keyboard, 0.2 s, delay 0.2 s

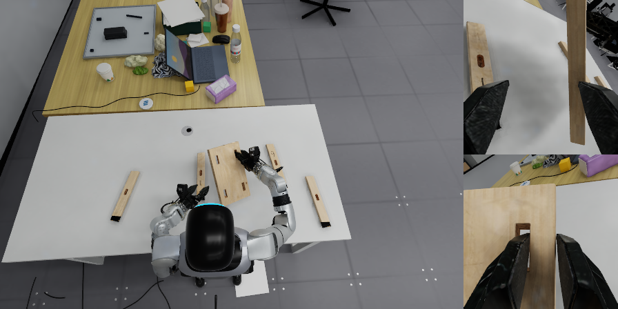R 38 936 494, -62 28 73, 77 40 50, 21. L -111 954 348, 53 33 78, 78 -55 -30, 60. Camera 1097, 1 89 46, 100 -1 0

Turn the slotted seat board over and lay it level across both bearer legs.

R> w1 x21 L> d6 r4 w3 i2 e1 l4 z5
